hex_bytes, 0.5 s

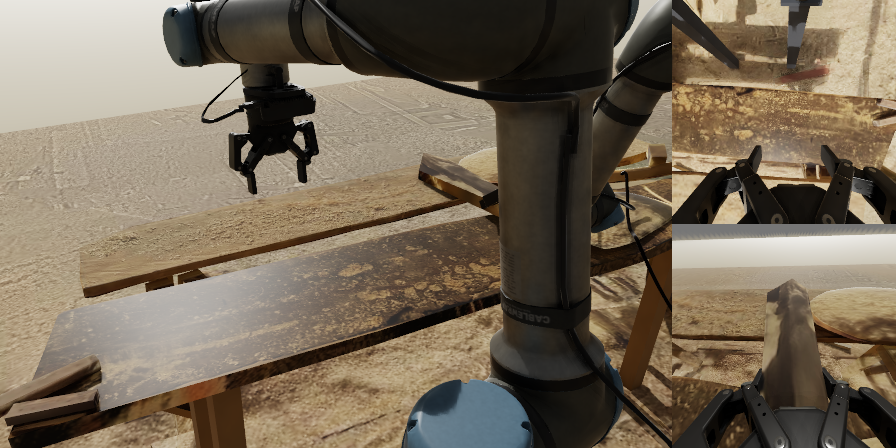R 392 635 1301, -38 66 65, 86 0 50, 81. L -98 414 898, 7 99 -12, -87 0 -49, 88. Camera 654, 0 47 88, 100 0 0

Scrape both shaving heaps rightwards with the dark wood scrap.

7BBD787B18008008008A3800800800800800800002
